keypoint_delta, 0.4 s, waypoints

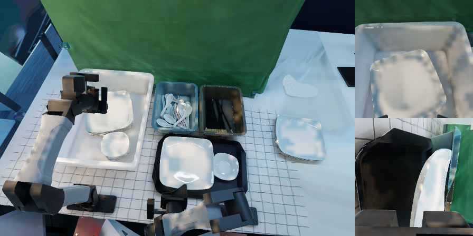R 55 882 188, 3 46 89, 5 -89 46, 5. L -311 714 474, 6 70 71, 100 1 -9, 73. Camera 966, 2 86 51, 100 -3 0

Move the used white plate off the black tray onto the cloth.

R508466503497479511494487504 L500500500500500500500500500
